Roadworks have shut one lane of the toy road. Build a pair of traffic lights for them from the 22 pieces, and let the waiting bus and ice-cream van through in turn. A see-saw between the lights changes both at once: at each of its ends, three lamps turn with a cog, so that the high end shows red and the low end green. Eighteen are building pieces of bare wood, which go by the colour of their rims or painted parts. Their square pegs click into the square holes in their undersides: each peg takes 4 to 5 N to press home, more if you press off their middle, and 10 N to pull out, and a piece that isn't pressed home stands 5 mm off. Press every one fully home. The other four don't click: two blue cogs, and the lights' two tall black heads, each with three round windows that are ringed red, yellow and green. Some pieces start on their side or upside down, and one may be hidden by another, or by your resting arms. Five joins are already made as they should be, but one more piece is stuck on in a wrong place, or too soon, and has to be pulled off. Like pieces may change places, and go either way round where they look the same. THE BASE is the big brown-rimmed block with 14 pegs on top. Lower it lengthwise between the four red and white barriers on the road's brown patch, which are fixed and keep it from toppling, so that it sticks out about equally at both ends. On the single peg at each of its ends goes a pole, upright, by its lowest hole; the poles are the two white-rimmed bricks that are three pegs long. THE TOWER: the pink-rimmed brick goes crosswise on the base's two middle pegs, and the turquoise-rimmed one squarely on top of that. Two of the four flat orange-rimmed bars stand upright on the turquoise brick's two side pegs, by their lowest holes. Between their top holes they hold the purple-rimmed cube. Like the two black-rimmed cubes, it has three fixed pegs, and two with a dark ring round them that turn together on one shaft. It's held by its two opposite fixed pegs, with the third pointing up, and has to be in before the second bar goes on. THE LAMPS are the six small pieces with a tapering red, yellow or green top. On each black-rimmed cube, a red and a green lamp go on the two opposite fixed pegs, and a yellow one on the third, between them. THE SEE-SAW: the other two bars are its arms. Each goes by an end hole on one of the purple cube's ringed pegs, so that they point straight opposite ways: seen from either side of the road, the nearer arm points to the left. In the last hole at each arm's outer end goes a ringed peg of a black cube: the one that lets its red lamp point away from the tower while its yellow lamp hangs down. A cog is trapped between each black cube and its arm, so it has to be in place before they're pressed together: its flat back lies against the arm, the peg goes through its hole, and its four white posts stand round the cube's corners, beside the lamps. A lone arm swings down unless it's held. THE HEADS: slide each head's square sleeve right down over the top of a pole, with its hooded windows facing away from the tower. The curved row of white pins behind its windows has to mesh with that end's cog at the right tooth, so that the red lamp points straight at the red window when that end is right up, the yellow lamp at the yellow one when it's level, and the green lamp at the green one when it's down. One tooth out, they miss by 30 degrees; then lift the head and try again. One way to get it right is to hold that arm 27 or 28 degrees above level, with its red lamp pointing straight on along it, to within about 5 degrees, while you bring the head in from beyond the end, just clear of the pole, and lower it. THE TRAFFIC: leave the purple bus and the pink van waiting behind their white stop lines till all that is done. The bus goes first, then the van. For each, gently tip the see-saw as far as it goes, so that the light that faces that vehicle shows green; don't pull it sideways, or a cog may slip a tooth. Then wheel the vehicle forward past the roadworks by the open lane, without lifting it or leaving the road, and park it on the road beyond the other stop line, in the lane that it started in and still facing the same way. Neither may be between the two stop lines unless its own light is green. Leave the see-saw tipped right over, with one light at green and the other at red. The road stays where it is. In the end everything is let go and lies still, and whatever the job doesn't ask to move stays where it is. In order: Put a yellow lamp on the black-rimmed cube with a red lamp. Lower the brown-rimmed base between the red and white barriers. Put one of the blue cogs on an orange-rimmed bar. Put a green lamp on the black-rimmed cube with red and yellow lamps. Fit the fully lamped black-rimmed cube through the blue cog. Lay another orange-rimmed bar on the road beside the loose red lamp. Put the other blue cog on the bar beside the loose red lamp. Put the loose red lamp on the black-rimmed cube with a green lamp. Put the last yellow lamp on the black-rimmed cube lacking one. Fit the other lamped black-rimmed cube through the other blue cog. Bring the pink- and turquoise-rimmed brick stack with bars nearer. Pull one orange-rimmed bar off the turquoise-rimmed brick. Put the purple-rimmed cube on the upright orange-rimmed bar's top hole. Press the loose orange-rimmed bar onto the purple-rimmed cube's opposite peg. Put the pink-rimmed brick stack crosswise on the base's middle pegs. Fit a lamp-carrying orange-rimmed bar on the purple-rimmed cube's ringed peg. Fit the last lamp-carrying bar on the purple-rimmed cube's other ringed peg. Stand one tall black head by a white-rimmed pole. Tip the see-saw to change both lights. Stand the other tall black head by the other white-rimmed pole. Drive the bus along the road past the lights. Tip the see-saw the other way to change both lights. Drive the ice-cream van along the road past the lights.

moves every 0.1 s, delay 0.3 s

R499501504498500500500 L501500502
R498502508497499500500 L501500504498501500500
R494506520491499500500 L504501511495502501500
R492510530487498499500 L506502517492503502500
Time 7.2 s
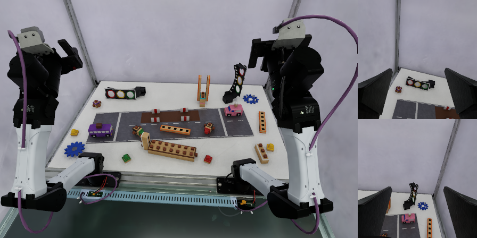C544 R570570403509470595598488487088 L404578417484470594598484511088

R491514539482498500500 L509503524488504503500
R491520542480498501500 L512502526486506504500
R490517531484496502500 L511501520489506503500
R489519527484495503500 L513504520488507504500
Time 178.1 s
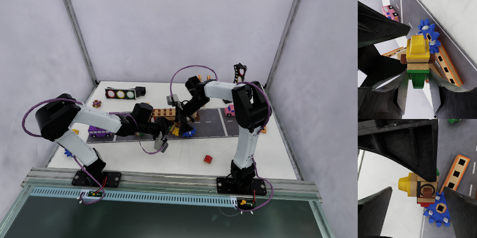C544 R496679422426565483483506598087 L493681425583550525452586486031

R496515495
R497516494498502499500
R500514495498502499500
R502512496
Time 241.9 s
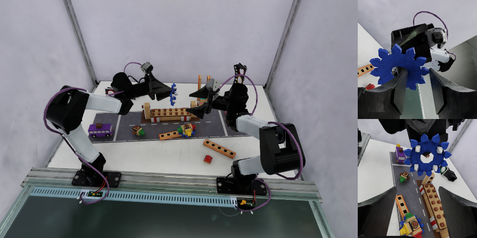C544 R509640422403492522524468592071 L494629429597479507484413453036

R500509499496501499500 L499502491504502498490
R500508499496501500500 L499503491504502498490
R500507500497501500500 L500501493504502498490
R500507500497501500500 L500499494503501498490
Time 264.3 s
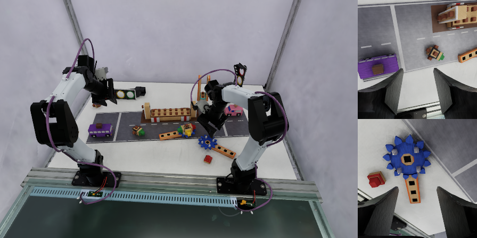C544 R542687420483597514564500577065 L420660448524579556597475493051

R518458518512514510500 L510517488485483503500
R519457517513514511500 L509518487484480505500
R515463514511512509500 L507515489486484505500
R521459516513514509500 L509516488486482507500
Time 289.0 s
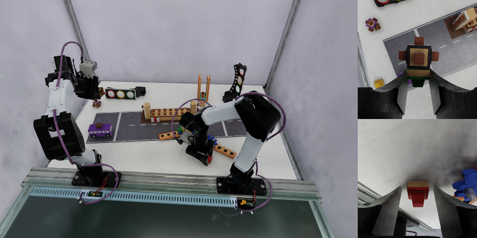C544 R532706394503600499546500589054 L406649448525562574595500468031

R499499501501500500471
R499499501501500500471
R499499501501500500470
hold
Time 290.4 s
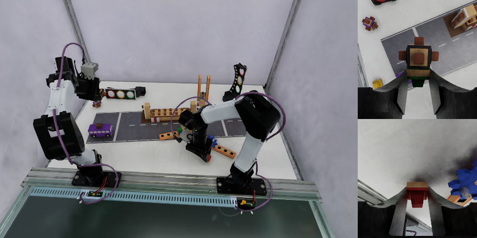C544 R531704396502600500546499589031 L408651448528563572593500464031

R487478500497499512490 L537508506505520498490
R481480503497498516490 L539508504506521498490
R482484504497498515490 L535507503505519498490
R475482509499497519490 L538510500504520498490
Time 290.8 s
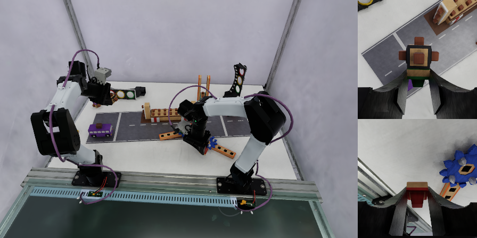C544 R526693398494600503546501589031 L420658449542564564585498447031

R471482511500496522490 L540511498505521497490
R474485510501496519490 L536508498505519497490
R470482514503495522490 L539510494504520497490
R466480517505494524490 L540510494504521496490
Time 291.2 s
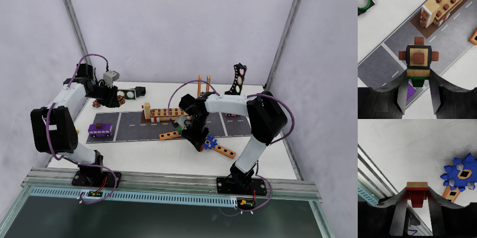C544 R522690399484599500546507588031 L427662449551563558576498435031

R471482516504495522490 L536507494504519497490
R469479519506494524490 L538510489504521496490
R467476521507493525490 L539510487504521496490
R471478518507494522490 L535508488504519496490
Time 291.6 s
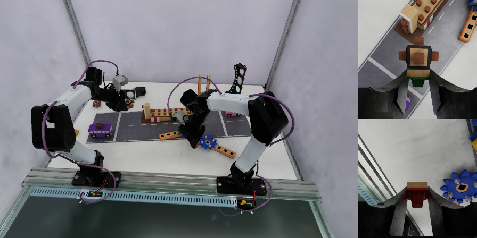C544 R516687402469595499543515589031 L437666447561561550564498423031

R469475520509493524490 L538510484503520495490
R468473521509492525490 L538510483504521494490
R473475519509492523490 L534508483503519495490
R473473520510492524490 L536509479503520494490
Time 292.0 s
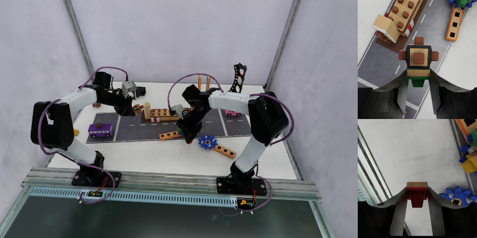C544 R509684407452588501537519591031 L448671443571560537548498412031

R472471521511491525490 L536509478503521494490
R476474517511491522490 L532508479503519494490
R476473518512490523490 L533509475503520494490
R476473519514489524490 L533509472503521493490
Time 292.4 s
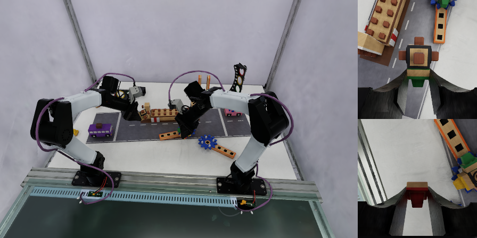C544 R503680412438578503531520593031 L456676438578558526533498405031

R477473520515488527490 L531507473503520494490
R479475520516487527490 L527505476502518494490
R482484515516486526490 L518500485502512495490
R483491512516485524490 L512498490501508495490
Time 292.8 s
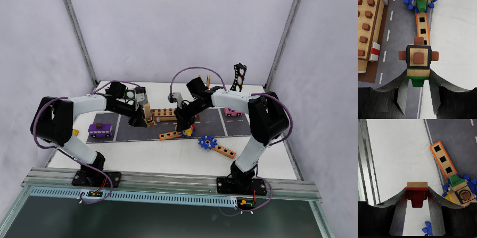C544 R497674418425565506522517596031 L464680431583555512516499401031

R482501508514487519490 L509497493500506496490
R481506505512490515490 L508497493500505497490
R484504502510492511490 L507497493499504497490
R485501500507494509490 L507497493499504497490
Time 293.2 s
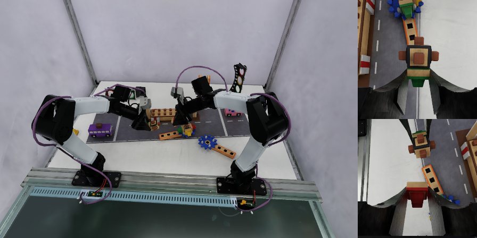C544 R492670423412548506511508599031 L468682427585553506507500400031

R485499498505495507490 L507497493499504497490
R485502495503495505490 L506497492499504497490
R486505493501496504490 L506497492499504497490
R489506494501497503490 L506497492499504497490
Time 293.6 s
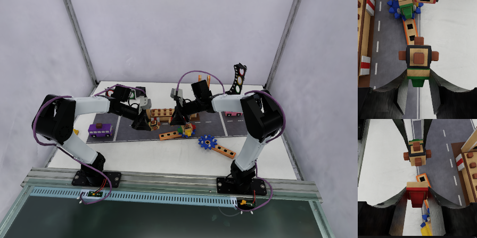C544 R489672426409541506507501600031 L468682428585553506506501400031

R490505495501498502490 L506497492499504497490
R490506495 L506497492499504497490
R493506496 L506497492499504497490
R495506498 L506497493499504498490
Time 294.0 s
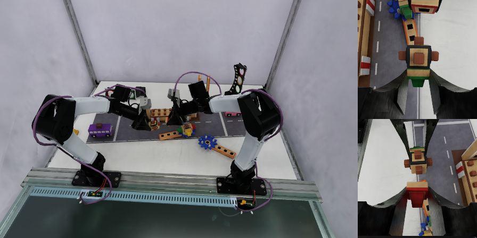C544 R485672426408538505505499600031 L468682428585553506506501400031

R498505499 L505497495500503499490
R499504499 L503498498
R499504499
R499504498
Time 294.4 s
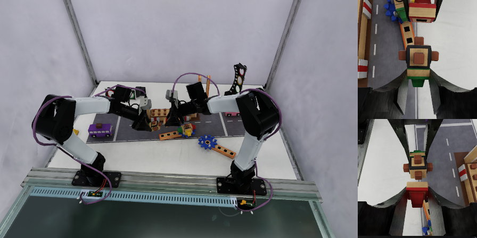C544 R483673425408538503504500600031 L469681426586551503504500400031

R499504498
R499504498
R499504498
R499504498
R499504498
R500504498
R500502499
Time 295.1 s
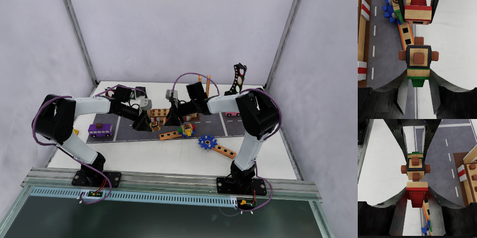C544 R483672425407538504504499600031 L470681426586551502503500400031

hold
R500502499
R500502499
R501502499
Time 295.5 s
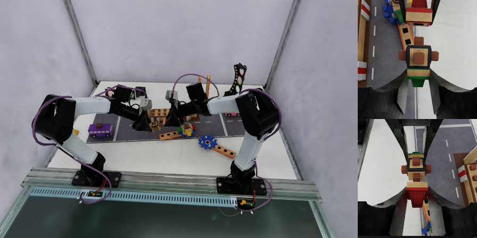C544 R483673425407537504504498600031 L470681425586551502503500400031

R500502499
R500502499
L500498501
R501502499 L500498501
R501502499 L500498501
L500498502
L500498502
L500498502
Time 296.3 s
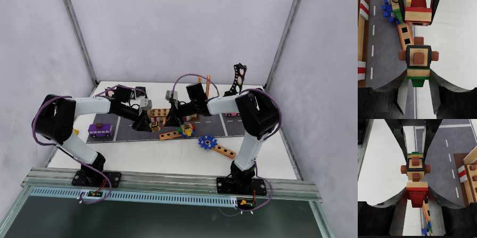C544 R483673425407537504504498600031 L470681425586551502503499400031

L500498501
L500498501
hold
L500498501
L502498501
L504497502500501499490
L506497501
L507497501
L508499500500502499490
L507500500
L506500502
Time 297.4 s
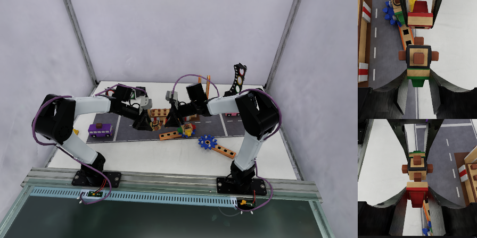C544 R483674425407537504504499600031 L471680426586551502502501400031

L504500502
L503499503
L503499503
L502500503
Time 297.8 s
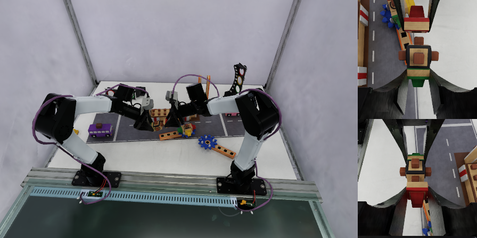C544 R483674425407537504504499600031 L472680425586551500499501400031

L502500503
L502500502
L502500502
L502500502
L502500502
L502500502
L502500502
L502501501
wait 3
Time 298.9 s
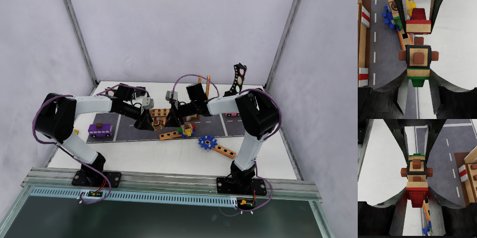C544 R483674425407537504504499600031 L472680426586550500500501400031

hold
hold
L501502500
L502501500
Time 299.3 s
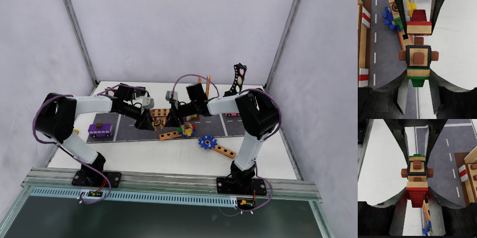C544 R483674425407537504504499600031 L473680426587550500500501400031

L502500500500501501490
L503499500
L504498501500502500490
L503498501
L502498501
hold
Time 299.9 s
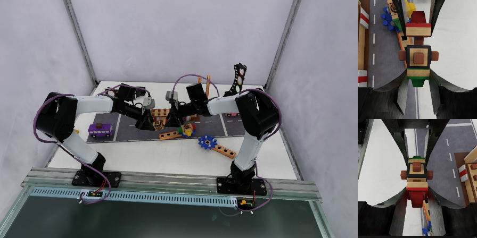C544 R483674425407537504504499600031 L474680425587550499499500400031

hold
hold
R497499498500498501490 L506490499503503497490
R495500496500497501490 L513481499505505493490
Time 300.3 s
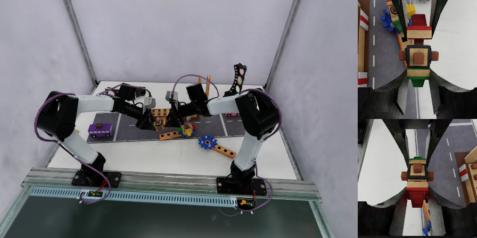C544 R483674425407538504504499600031 L475680426587550498498500400031

R493500495500497501490 L518474498507507490490
R493501494500496501490 L521469499508508488490
R492501493500496501490 L523466499509509487490
R491501493500496501490 L524463499509510486490
R490502492500496501490 L526460499510511484490
R490502492500495501490 L528458499511511483490
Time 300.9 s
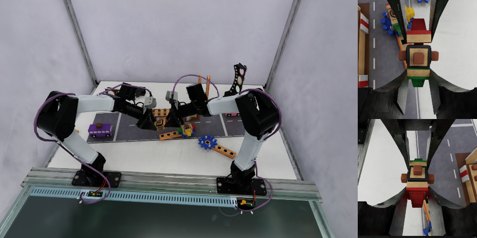C544 R483674424407537503503499600031 L476679425587549498497501400031

R489502492500495501490 L529455498512512482490
R489502491500495502490 L531453499513513481490
R488502490500494502490 L531451499514513480490
R488502490500494502490 L532449499514514480490
